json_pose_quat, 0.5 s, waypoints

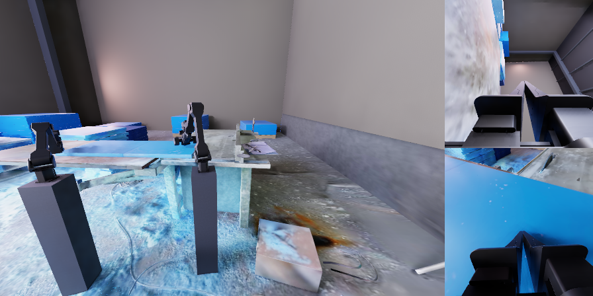R 450 -254 42, 70 24 -67, 32 -95 0, 0. L 552 758 103, 80 58 15, -12 -9 99, 0. Camera -842 -387 378, 95 -14 -28, -15 -99 0
{"right": {"position": [0.450, -0.254, 0.042], "rotation": [0.068, -0.901, -0.148, -0.401], "gripper": 0.000}, "left": {"position": [0.552, 0.758, 0.103], "rotation": [0.342, 0.297, 0.579, 0.678], "gripper": 0.000}}

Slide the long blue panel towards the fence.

{"right": {"position": [0.446, -0.265, 0.038], "rotation": [0.061, -0.906, -0.138, -0.397]}, "left": {"position": [0.559, 0.736, 0.100], "rotation": [0.355, 0.314, 0.582, 0.661]}}
